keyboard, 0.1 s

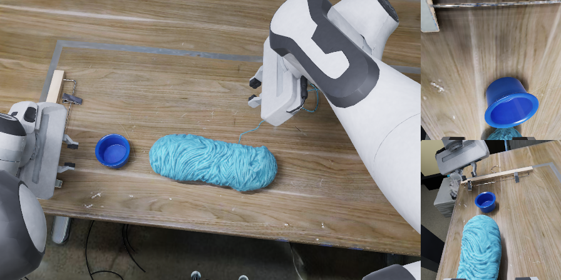R 86 772 408, -63 77 -12, 10 22 97, 34. L -305 926 332, 62 78 9, 11 -20 97, 32. Camera 1040, 0 93 37, 100 0 0

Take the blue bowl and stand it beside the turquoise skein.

L> z2
